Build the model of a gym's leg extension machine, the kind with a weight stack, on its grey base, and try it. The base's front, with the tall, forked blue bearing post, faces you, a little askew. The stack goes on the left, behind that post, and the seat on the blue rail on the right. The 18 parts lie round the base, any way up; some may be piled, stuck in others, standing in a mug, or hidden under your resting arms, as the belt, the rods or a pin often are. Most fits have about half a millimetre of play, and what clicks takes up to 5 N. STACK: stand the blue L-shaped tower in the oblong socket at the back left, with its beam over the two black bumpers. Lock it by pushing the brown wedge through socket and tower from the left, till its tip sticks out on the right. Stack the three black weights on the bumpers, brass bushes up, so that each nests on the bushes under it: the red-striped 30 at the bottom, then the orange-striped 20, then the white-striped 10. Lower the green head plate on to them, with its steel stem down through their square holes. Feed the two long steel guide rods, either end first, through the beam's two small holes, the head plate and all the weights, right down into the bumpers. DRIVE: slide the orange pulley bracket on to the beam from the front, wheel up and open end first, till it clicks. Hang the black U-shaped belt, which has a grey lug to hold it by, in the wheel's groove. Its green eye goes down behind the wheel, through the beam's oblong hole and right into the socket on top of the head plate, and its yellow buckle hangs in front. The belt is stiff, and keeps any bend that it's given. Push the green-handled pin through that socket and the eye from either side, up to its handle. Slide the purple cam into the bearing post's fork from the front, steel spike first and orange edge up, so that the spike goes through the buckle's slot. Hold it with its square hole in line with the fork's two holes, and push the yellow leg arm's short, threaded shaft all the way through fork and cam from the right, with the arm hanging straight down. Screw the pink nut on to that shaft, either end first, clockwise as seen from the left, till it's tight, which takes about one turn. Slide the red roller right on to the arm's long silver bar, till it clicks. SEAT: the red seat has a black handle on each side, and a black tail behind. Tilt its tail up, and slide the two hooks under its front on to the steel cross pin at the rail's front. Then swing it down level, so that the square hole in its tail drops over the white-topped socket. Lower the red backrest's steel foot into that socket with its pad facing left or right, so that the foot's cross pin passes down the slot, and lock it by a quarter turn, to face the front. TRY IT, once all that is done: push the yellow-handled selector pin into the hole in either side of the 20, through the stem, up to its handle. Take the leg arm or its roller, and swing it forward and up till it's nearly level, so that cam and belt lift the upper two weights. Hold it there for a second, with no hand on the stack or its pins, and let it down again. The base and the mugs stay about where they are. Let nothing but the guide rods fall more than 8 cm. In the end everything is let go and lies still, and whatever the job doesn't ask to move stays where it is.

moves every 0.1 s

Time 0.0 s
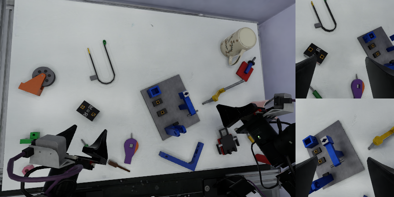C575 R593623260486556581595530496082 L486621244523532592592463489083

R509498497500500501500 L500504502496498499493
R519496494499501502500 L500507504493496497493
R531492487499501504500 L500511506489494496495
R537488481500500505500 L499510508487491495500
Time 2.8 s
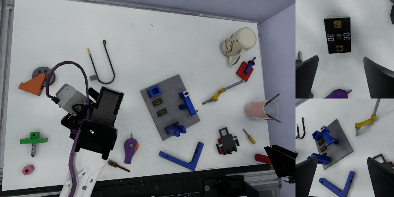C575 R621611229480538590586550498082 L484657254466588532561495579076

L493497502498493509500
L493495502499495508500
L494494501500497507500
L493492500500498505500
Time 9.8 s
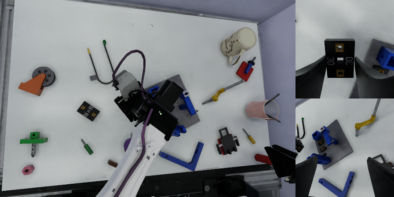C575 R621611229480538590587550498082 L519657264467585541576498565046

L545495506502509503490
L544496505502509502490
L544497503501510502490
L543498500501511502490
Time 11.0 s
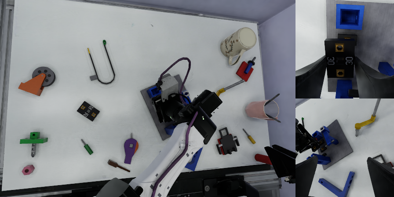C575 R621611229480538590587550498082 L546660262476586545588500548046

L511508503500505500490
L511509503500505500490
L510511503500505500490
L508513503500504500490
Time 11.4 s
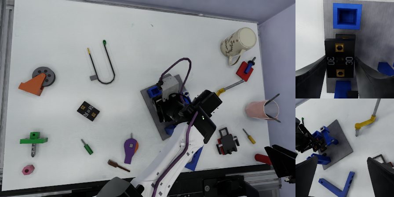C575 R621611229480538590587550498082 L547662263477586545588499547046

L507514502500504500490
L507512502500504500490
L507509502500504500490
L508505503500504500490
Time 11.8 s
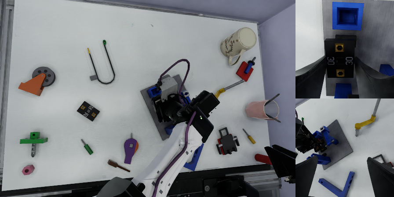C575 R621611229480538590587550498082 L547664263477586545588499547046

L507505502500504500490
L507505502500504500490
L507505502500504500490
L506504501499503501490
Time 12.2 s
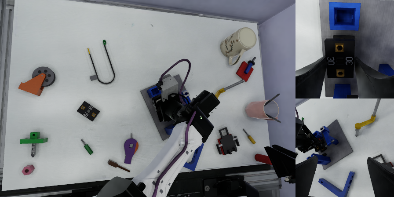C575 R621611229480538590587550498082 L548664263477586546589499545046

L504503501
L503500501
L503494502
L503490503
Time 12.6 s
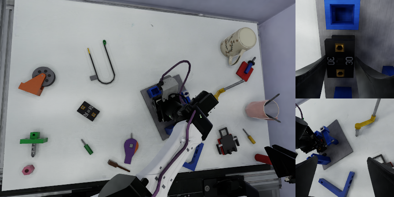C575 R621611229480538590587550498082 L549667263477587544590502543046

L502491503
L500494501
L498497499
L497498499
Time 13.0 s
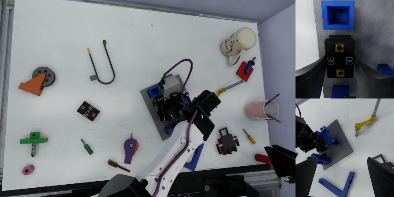C575 R621611229480538590587550498082 L549665263478586545590500543046

L498499499
L499499499
L499499500
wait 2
L500501501501500499490
L500504501
L500506501
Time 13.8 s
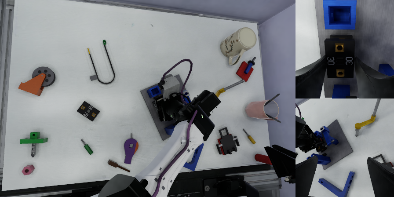C575 R621611229480538590587550498082 L549665263478586545590501543046

L499508501
L499509501
L500509500
L501507501
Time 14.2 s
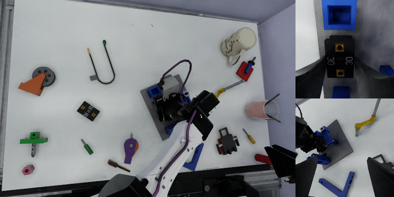C575 R621611229480538590587550498082 L549667263478586545590500543046

L501508501
L500508501
L499508500
L499507500
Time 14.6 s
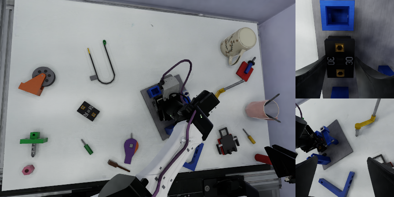C575 R621611229480538590587550498082 L550667263478586546590500543046

L499508500
L498507500
L499506500
L500503500
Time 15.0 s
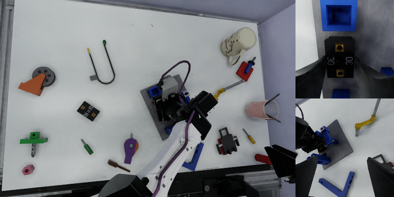C575 R621611229480538590587550498082 L549668263478586545590500543046

hold
hold
hold
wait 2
L500499500500500500520
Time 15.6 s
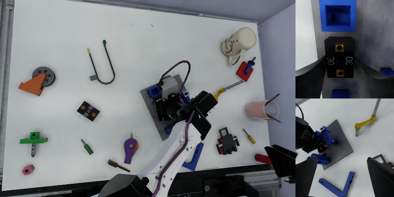C575 R621611229480538590587550498082 L549669263478586546590500543046

L500499501500500500520
L500499500500500500519
hold
hold
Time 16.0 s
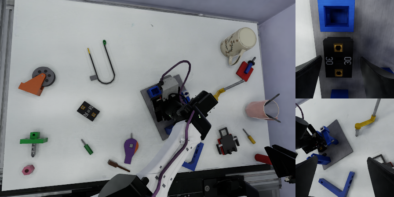C575 R621611229480538590587550498082 L550669264479586546590499543065

hold
L500493497
L501488494
L502481490
L504475488
L505473487
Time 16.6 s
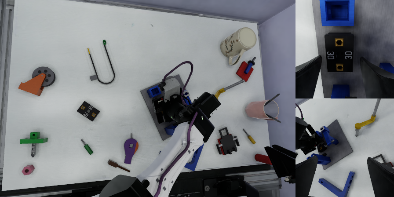C575 R621611229480538590587550498082 L550666262478586545591500542065

L504472488
L501479491
L498486495
L497491497
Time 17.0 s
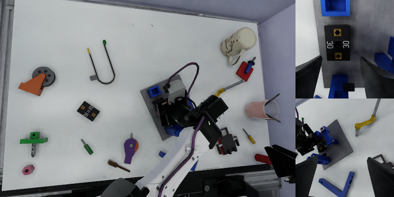C575 R621611229480538590587550498082 L552661260479586546591499542065

L497493498
L498493499
L499493499
L499493500
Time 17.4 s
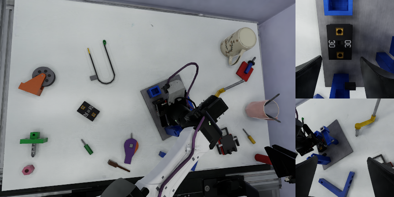C575 R621611229480538590587550498082 L552661259479587545590500543065

L500494500
L500496500
hold
hold
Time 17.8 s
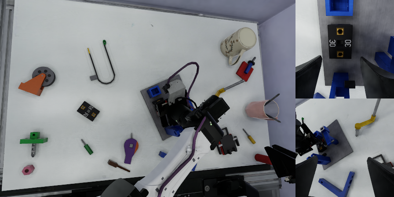C575 R621611229480538590587550498082 L551659259478586546590500544065

hold
hold
L490499504501498500511
L479497509500495500511
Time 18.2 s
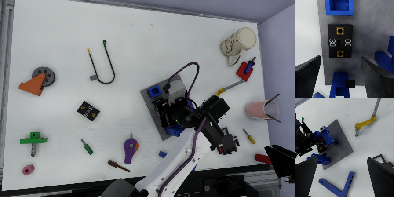C575 R621611229480538590587550498082 L551659259478586546590500544068

L465497512500492500508
L453500514499490501500
L448505515499489502500
L449507514499489501500
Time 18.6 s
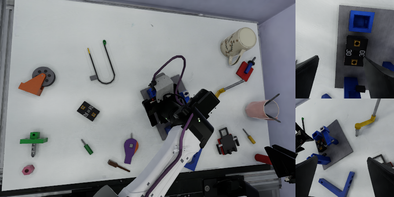C575 R621611229480538590587550498082 L539655262474586544586499552076

L452509511500490501500
L452510509499490501500
L451509507500490501500
L451510506500490500500
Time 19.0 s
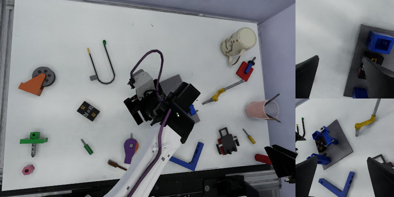C575 R621611229480538590587550498082 L525654263470586541580499560076

L450511503500490501500
L451511501500490501500
L451512499499490501500
L451514497499490501500
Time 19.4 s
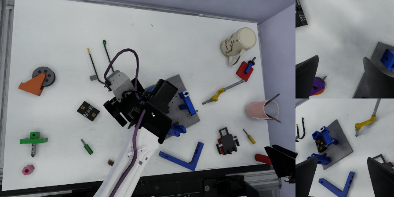C575 R621611229480538590587550498082 L510654262465586538572499569076

L450515494499490501500
L451516492499490501500
L455516491499491501500
L467515494499494501500
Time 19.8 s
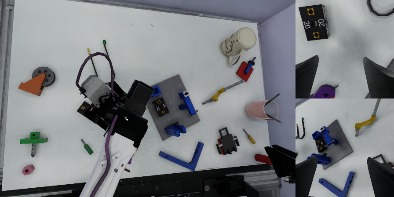C575 R621611229480538590587550498082 L496655259461585534564498577076

L473516494498496501500
L477517494498497501500
L476518492497496501500
L478516492497496501500
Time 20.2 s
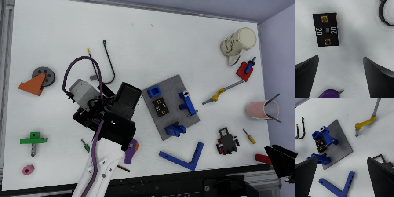C575 R621611229480538590587550498082 L490656257460585533560498580076

L481515494497497501500
L486515495497498501500
L487516495497499501500
L487516494497499501500
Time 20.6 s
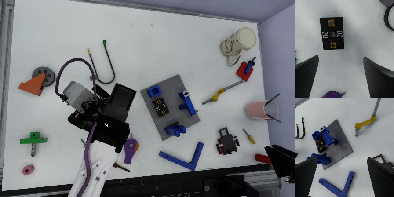C575 R621611229480538590587550498082 L487656256459585532558497581076

L486516493497499501500
L485515493497498501500
L488515495497499501500
L491515496497499501500
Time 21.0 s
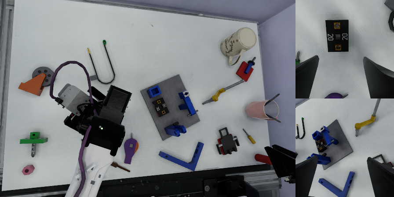C575 R621611229480538590587550498082 L485656255458585532557497582076

L493515497497500501500
L493515497497500501500
L493514497496500501500
L493514497496500501500
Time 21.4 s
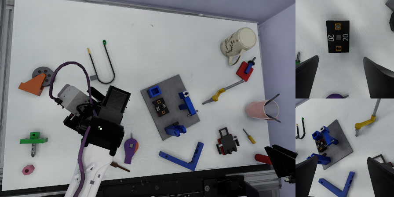C575 R621611229480538590587550498082 L484657255458585531556497583076

L495512498497500501500
L498510498497501501500
L500508499
L501506500
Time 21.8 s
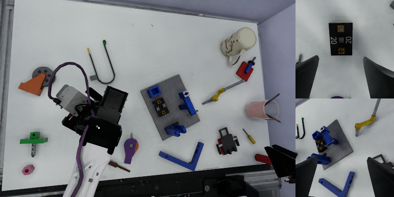C575 R621611229480538590587550498082 L483658254458585531557499582076

L501505500
L500504499
L500502499
hold
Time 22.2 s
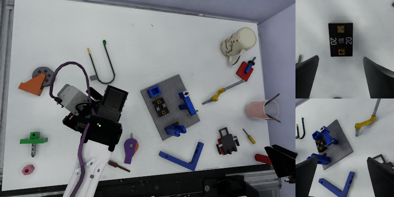C575 R621611229480538590587550498082 L483660254457585529557500582076

hold
L497506501500499500500
L494512503500498500500
L492517505
L492517507
L495513507501499499500
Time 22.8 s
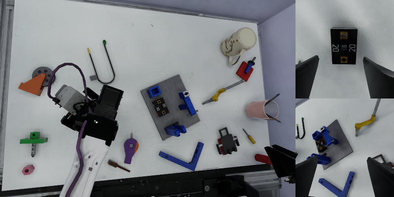C575 R621611229480538590587550498082 L480665254456586527555502583076

L497510508
L498508507
L499509506
L499508505
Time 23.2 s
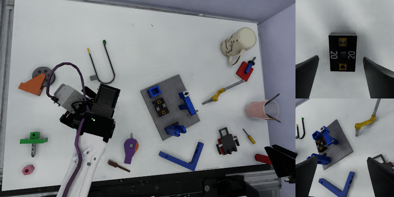C575 R621611229480538590587550498082 L479667256456585528555501584076

L499507505
L499507505
L499506504
L501504502
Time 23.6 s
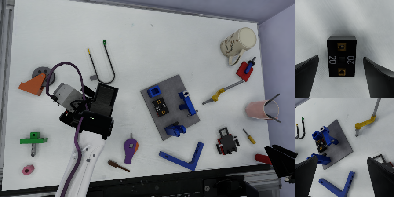C575 R621611229480538590587550498082 L478669257456585528555501584076

L501502501
L502501501
L502501501
L502501501
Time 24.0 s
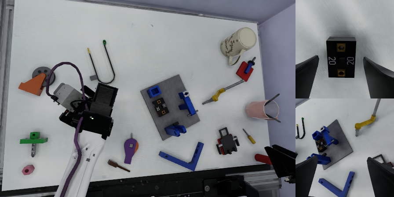C575 R621611229480538590587550498082 L478669257456585528555500584076

hold
hold
hold
hold
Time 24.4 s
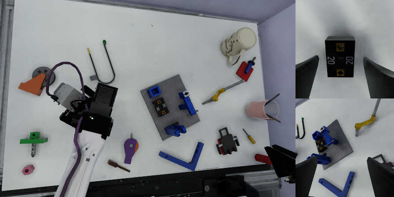C575 R621611229480538590587550498082 L478670257457586529555500584076

L500500500500500500460
L500500500500500500460
L500500500500500500460
L500500499500500500460
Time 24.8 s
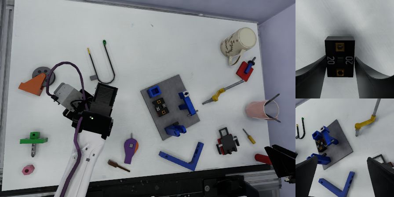C575 R621611229480538590587550498082 L478670257457586529555500583046

L500500499500500500460
L500500499500500500460
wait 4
L500491499
L500482499
L504472501
L509463504501502500490
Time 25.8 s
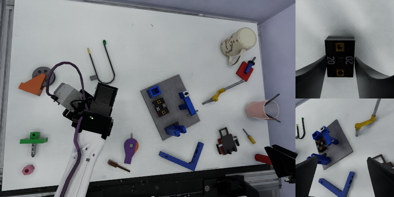C575 R621611229480538590587550498082 L478669257457586527555501583046

L522459512501505500490
L534461520503508500490
L539466523504509500490
L543475521503510500490
